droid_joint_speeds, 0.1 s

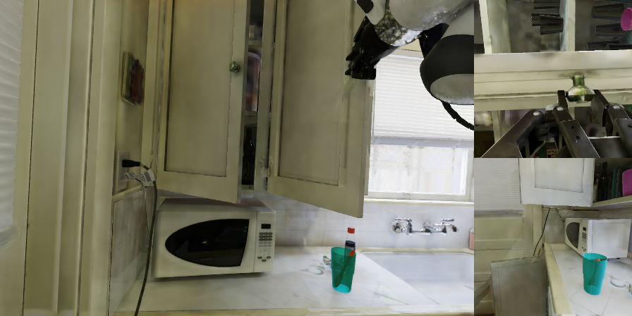R joints -15 -56 13 -128 -52 146 -30, 416 -28 718, 82 -57 -3, -2 2 -100, 29. Camera 89 503 476, 84 -54 0, -54 -84 5

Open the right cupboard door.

[-0.26, 0.22, 0.60, 0.39, 0.09, -0.41, 0.25, 1.00]
